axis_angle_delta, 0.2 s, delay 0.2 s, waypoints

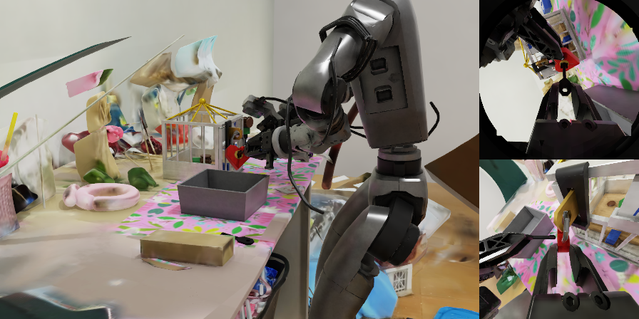R 249 12 72, 55 67 -50, 51 -74 -43, 16. L 228 73 93, 83 -46 -30, -7 45 -89, 17. Camera -66 1226 368, 26 -94 -24, -96 -26 0

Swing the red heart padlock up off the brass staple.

right position: 0.0 0.0 0.0; rotation: 0.77 -0.37 -0.52 0.4; gripper: 0.0
left position: 0.5 -0.1 -0.1; rotation: 0.11 -0.70 0.71 0.9; gripper: 0.0
